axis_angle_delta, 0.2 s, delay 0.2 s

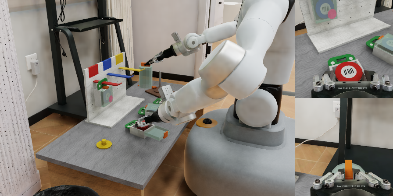R 633 -345 406, 86 17 -47, 19 -98 0, 16. L 421 176 312, 69 -44 -57, -54 -84 0, 68. Camera -23 1165 877, 36 -85 -38, -92 -39 0

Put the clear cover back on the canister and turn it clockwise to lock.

right position: 0.0 0.0 6.9; gripper: 0.4
left position: -2.9 1.6 3.7; rotation: -0.35 -0.28 -0.90 1.6; gripper: 6.8
